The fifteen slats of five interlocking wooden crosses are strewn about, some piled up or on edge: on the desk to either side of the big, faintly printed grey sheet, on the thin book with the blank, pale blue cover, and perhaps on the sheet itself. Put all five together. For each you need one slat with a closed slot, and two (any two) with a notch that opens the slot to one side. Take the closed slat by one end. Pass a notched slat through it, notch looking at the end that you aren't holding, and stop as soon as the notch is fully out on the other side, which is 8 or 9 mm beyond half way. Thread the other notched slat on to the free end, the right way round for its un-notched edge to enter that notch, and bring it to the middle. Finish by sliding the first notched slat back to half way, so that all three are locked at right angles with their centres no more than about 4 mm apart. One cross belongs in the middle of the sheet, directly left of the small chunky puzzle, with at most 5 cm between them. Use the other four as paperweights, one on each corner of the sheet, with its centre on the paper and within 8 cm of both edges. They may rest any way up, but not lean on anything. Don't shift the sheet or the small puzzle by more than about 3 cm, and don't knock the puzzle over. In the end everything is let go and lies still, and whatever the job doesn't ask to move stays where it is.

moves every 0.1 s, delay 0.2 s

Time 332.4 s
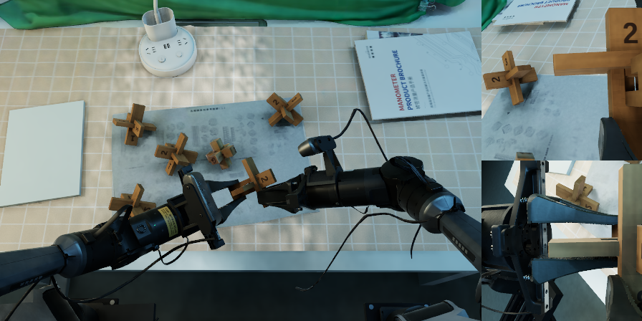C567 R507677305412546510545576547024 L498679308579535550540532414024

R495508496499501500490
R496508497
R496508497
R498506497
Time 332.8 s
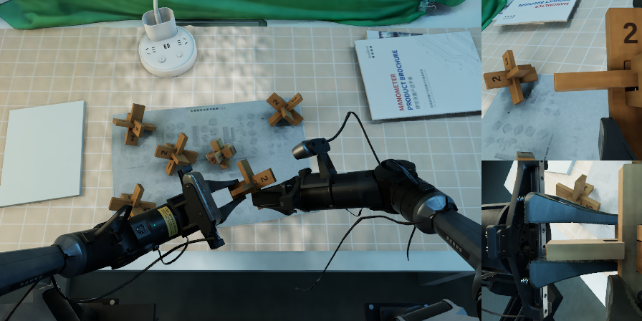C567 R505678305411545511545576548024 L498679308579535550540531414024

R499506497
R500505496
R500505496
R500505496
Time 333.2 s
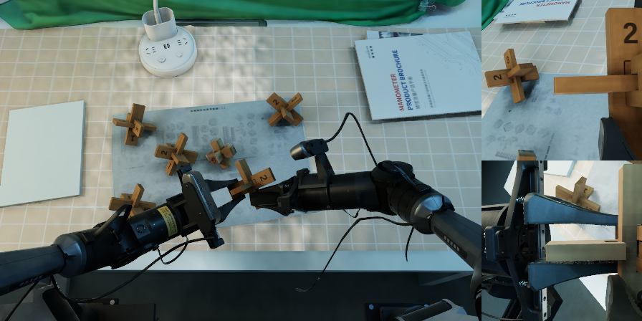C567 R504678305411545511545576547024 L497680308579535550540531414025

R500505496
R500505496
R500504496 L501498499
R500504497 L501498499
R500503497 L501498500
R501502498 L501498500
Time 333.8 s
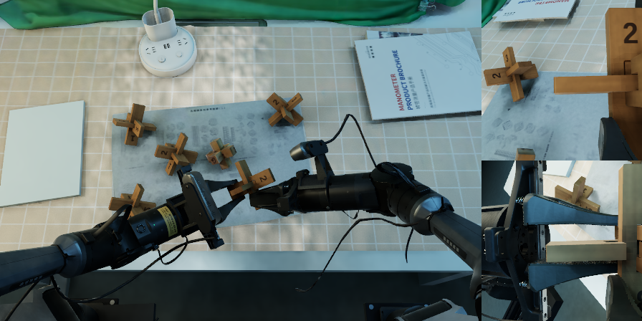C567 R504679305412545511545576547024 L497680308579536550540531414025

R501502498 L501497500
R500502498 L501497501
R500501499500500500540 L501497501
R500501499500500500540 L501497501
R500500500500500500540
R499493502502500502540 L497509499498500503490
R498491502502500502534 L496513498497500505490
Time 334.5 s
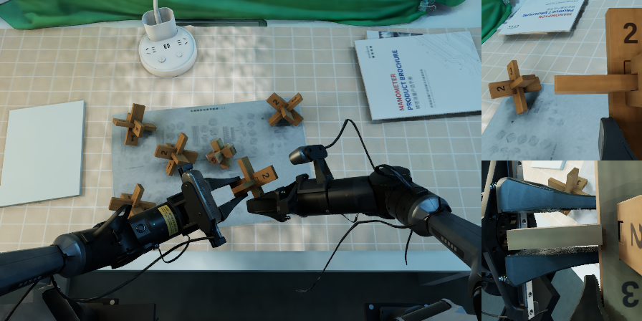C567 R505682303413548510547576544067 L499676308581530550541532415025

R498492502502500502518 L496512499497500505490
R498492502502500502505 L496511499497499504490
R499493502 L497508500497499503490
R499494502 L498505500
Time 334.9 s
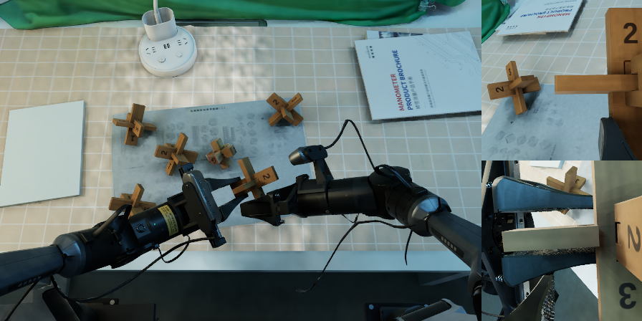C567 R505682304413548510547576545099 L498678308580533549540532414025

R499495501 L498503500
R498494502500502500500
R497493503499503499500
R496494504497505497500
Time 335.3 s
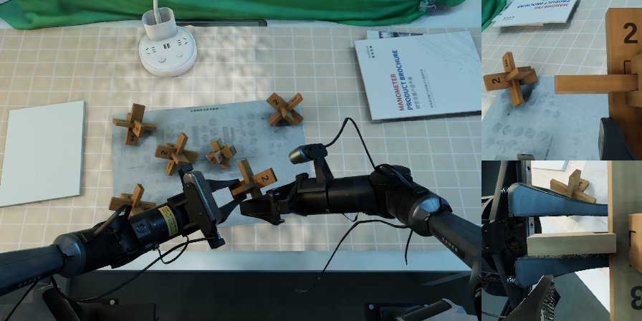C567 R504680304412546511546576546099 L498679308579535549540531414025

R497496505497506496500
R497497504494507495500
R497497503491508495500
R498499502491507496500
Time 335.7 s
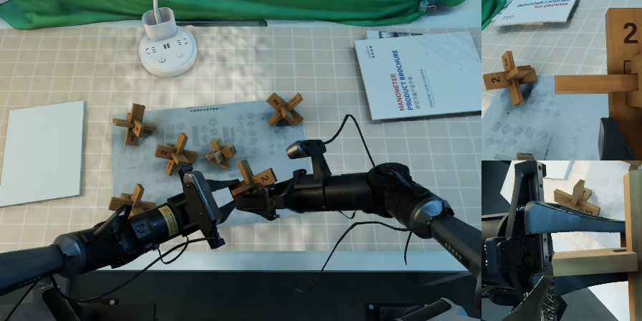C567 R502677305413548514549577542099 L498679308579536549540531414025

R499500503490508496500
R500501504490508496500
R501504505492507496500
R503507506495505497500
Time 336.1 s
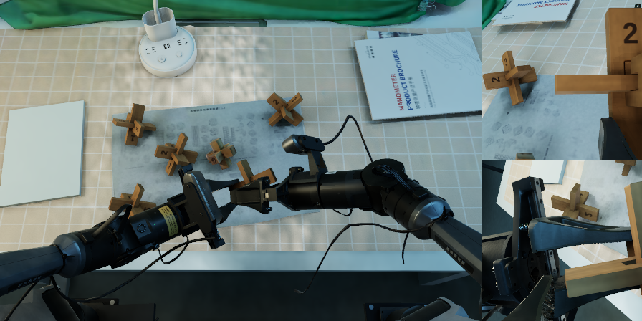C567 R501675305416552515554579529099 L498679308579536549540531414025

R505509506498503498500
R506511507
R505511506
R505512506
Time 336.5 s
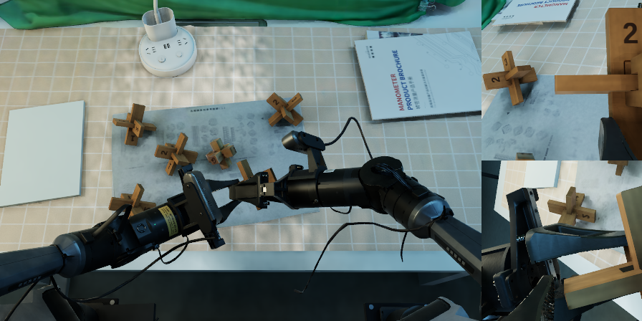C567 R502676306417553516555579525099 L498679308579536549540531414025

R506513505498501498500
R505512504497501498500
R506513504497501498500
R506514505498502498500
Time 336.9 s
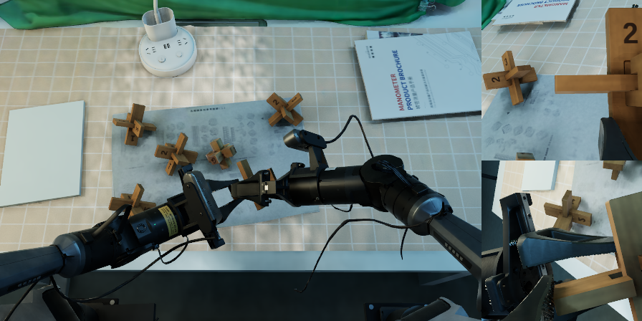C567 R502677307417553516555579526099 L498679308579536549540531414025

R506513505498502498500
R505513504498502498500
R505512503497502498500
R505511502497502498500
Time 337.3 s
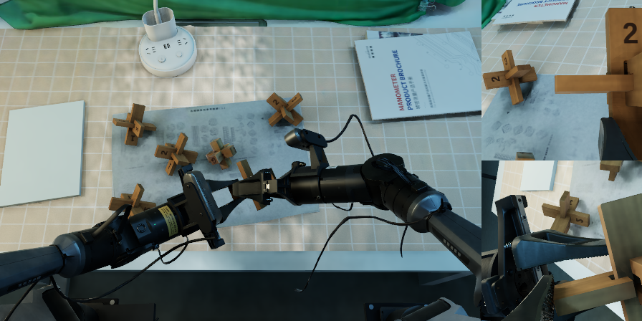C567 R503677308417553516555579526100 L498679308579536549540531414025

R505511502497502498500
R505511502497502498500
R503509501
R503508502
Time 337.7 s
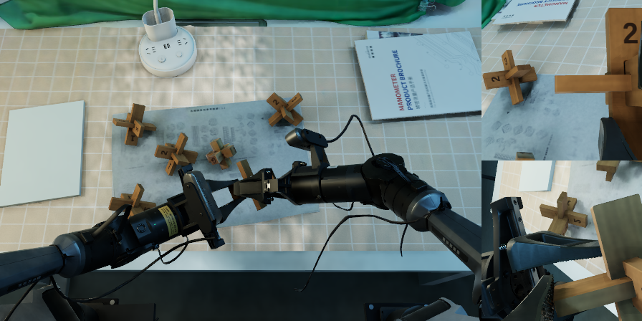C567 R503678308417553515555580525100 L498679307579536549540531414025

R503507502
R503506502 L501498501
R503505502 L501498501
R503504501 L501498501
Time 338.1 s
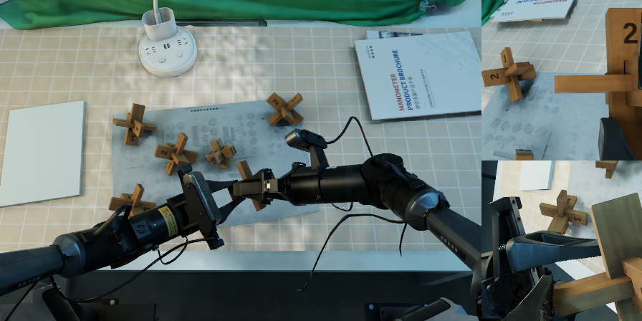C567 R503679308416553515555580524100 L498680307579537549539531414025

R503503501 L501497501
R502503502 L501497501
R502503502 L501497501
R503496499 L501497501
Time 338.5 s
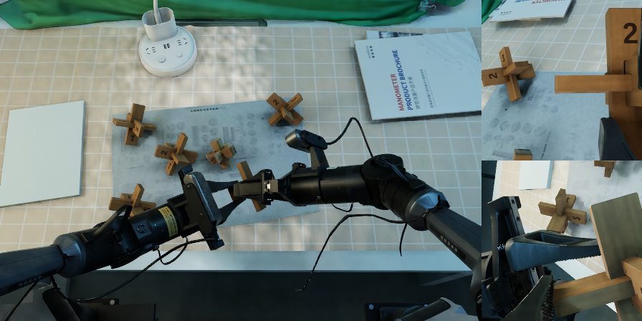C567 R503679308416553514555580523100 L498680307579537549539531413025

R504489496 L501497501
R510481493 L501497501
R517475492
R526471492 L501501501500500501490
R532468492 L502503501500501503490
R534471489504499499500 L507506502502504510490
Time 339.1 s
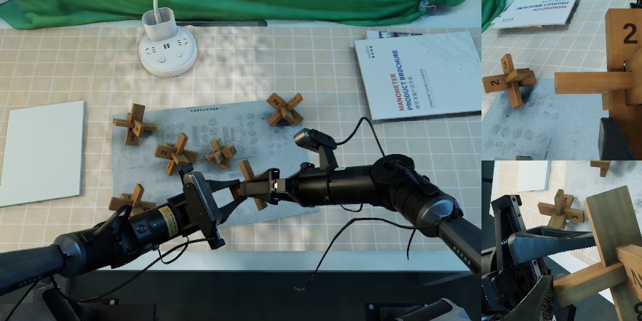C567 R507676307418555516557579521100 L498678307580535549539532414025

R532473487507500496500 L512510502503506516490
R534480487512506491500 L517516504505510527490
R537487488516511486500 L520522504507513534490
R544494490520516483500 L520524505509514540490
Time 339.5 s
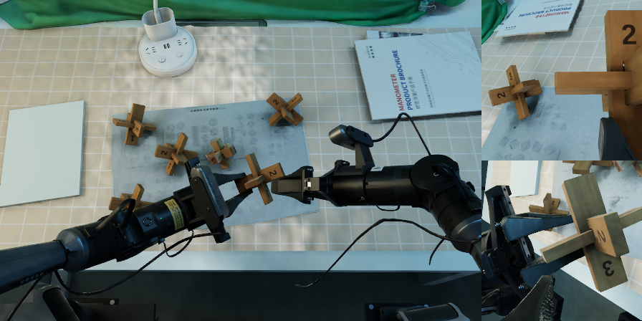C567 R522669306423559524564574522100 L502676310579539548533539414025

R550497494524520481500 L518524505511515542490
R554498496527521480500 L517522505512514544490
R556498497529522480500 L515521506513513545490
R557498498531521481500 L514520506515511545490
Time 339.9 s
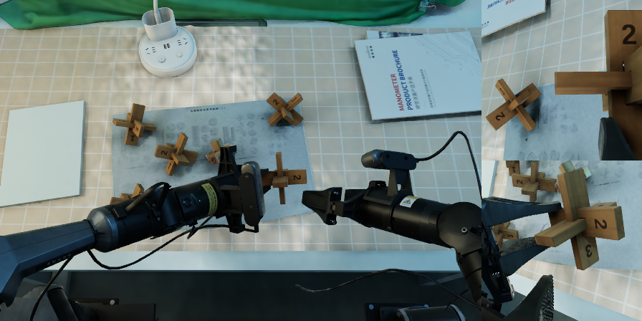C567 R536670303442565548580555522100 L510679313569558543505555417025

R557497499532521482500 L512519506516511546490
R555496498532520482500 L508518505516509543490
R555495497532521482500 L505517504516507539490
R548493496530519483500 L500523502513504531490
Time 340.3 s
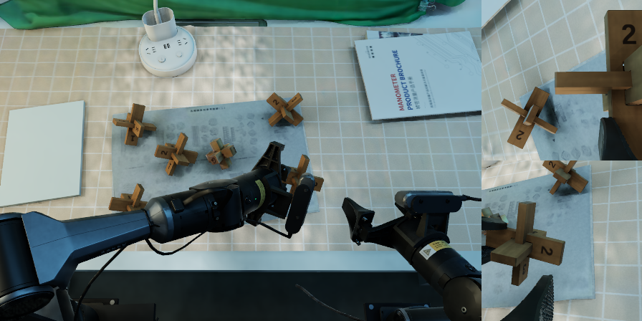C567 R559673302477552582596524512100 L519682316543576548463563432025

R542492496528516483500 L498530502511502525490
R529490496522511487500 L495533501507501518490
R520489497518507491500 L493533500504500512490
R510488498512503495500 L492523499502499508490
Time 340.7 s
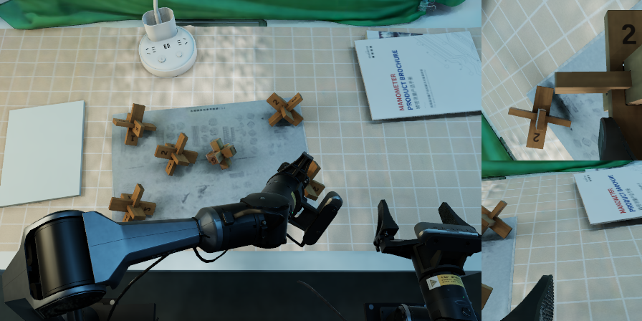C567 R573675301502531595600505496100 L521688316528578556446560442025

R503488499508501498500 L492515498501499506490
R499489499505499500500 L492510497501499506490
R497491500504498501500 L492509497501500506490
R497492500504498501500 L492509497501500506490
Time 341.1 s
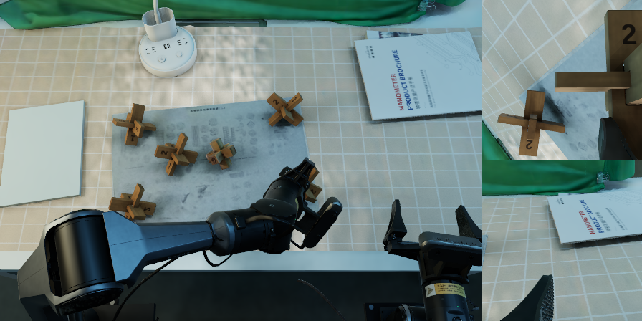C567 R579674300511521597599498490100 L522692317525578557444560443025

R497492499503498502500 L491510497500500506490
R497494499502499501500 L492508498500499506490
R498496499 L494505499500499504490
R499497500 L496502499
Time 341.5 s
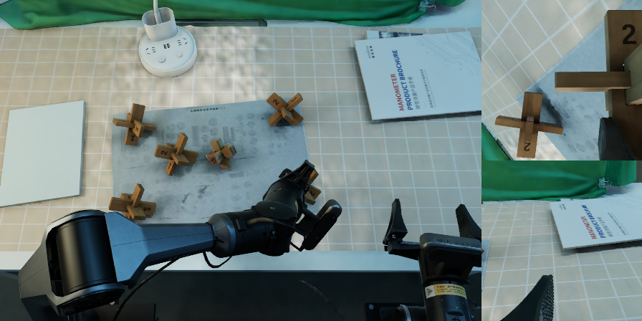C567 R578672300509519598600500491100 L521694316523579557442559443025

R499498500 L498500500
R500498500
R501498500
hold
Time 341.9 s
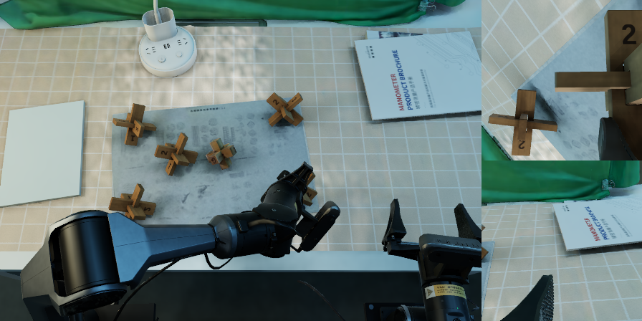C567 R577672300508519598600499492100 L520694316521579558441557443025

hold
hold
hold
hold
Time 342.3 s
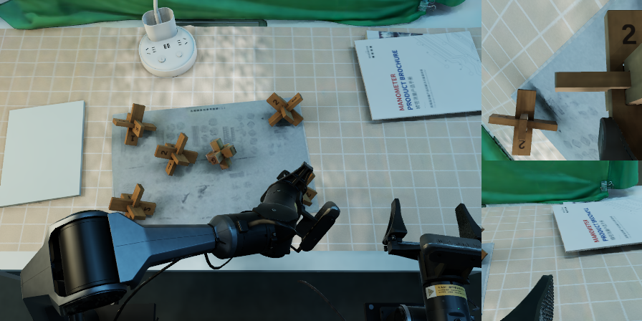C567 R578671300509518598600499491100 L520695316521579558441557443025

L500503500
L500506500
L500508500
L500509500
L501509501
L502508501
L503507501
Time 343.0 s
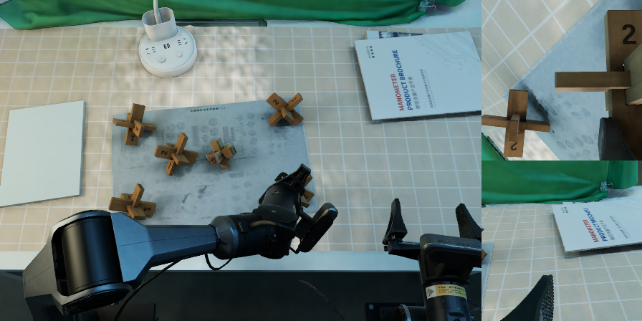C567 R578671300509518598600499491100 L519697316520580557441556442025

L503507501
L503507501
L503508501
L502509501
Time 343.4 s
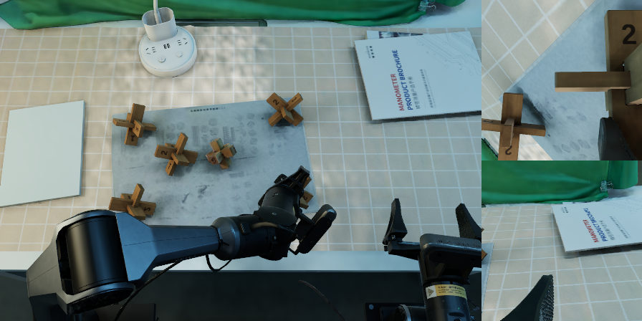C567 R578671300509518598600499491100 L519699316520579558441557442025

L500500500500500500490
L500500500
hold
hold
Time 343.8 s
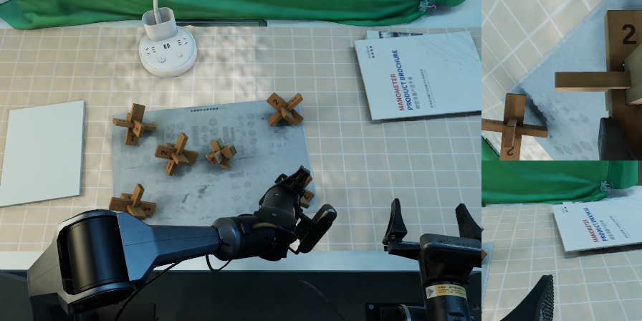C567 R578672300509518598600499491100 L519699316521579558442558443025

L501501500500500500520
L501501500500500500520
L501500500500500500516
hold
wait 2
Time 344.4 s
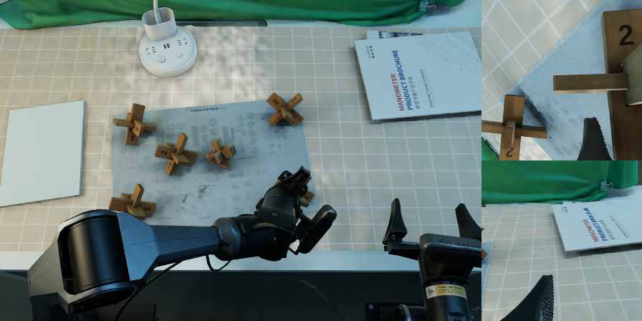C567 R578672300509519598600499491100 L519699316520579558441557443043

hold
L497493497
L494486493
L489471487
L485459483
L480452483
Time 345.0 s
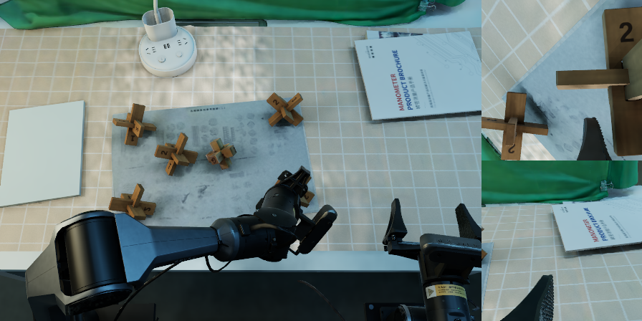C567 R578672300509519598600499491100 L518696315520579558441558443043

L477450484
L474451487
L474452489
L479461492
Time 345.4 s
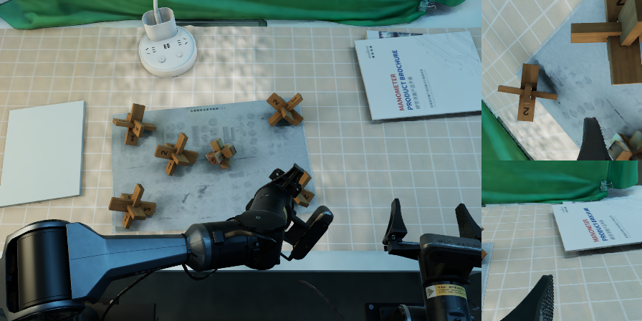C567 R578672300509519598600499491100 L512679310520579558442558443043

L484469494
L491482496
L495490498
L498495499
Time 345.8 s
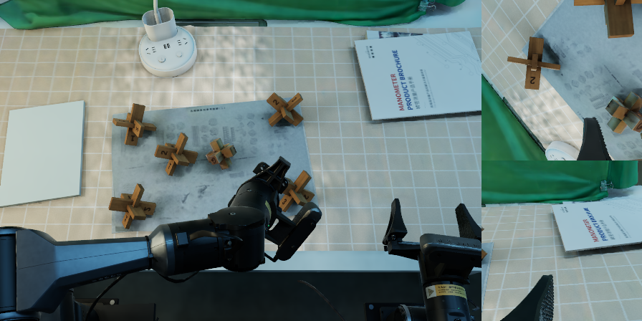C567 R578672300509519598600499491100 L506669308520579558441557443043

L499496499
L500496499
L500496499
L500497499
L500498500
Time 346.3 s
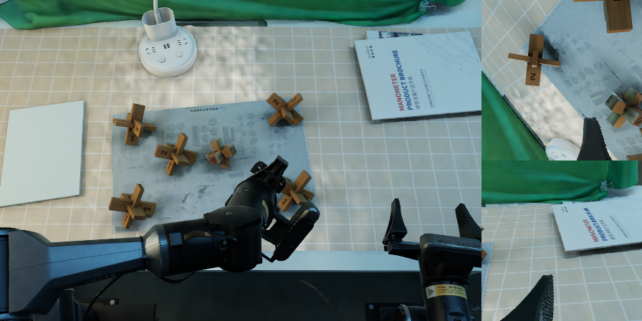C567 R578672300509519598600499491100 L506668308520579558441557443043

hold
hold
hold
hold
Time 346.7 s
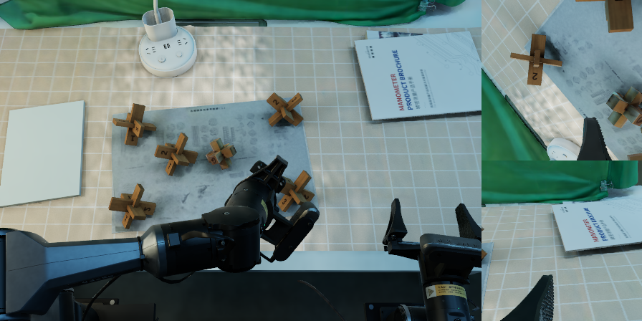C567 R578672300509519598600499491100 L506668308520579558441557443043

hold
hold
hold
hold
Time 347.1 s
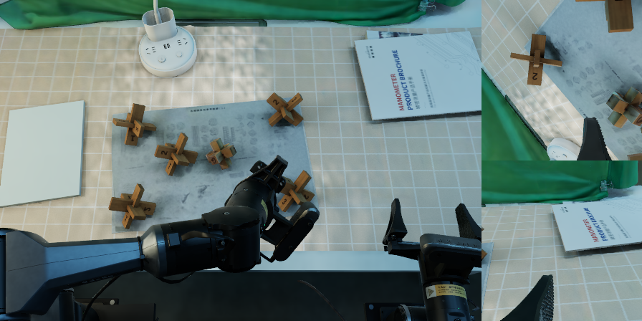C567 R578672300509519598600499491100 L506668308520579558441557443043

hold
hold
hold
hold
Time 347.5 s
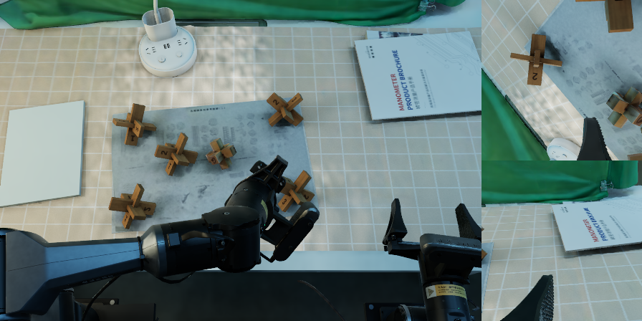C567 R578672300509519598600499491100 L506668308520579558441557443043

hold
hold
hold
hold
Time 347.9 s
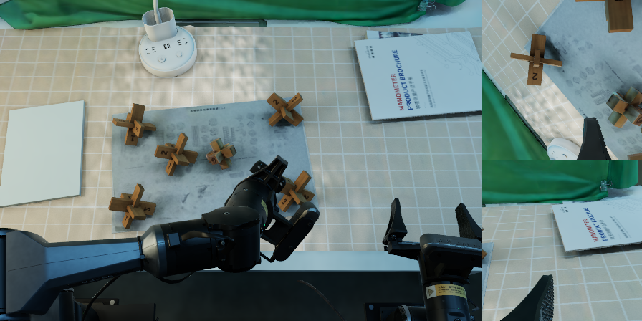C567 R578672300509519598600499491100 L506668308520579558441557443043

done
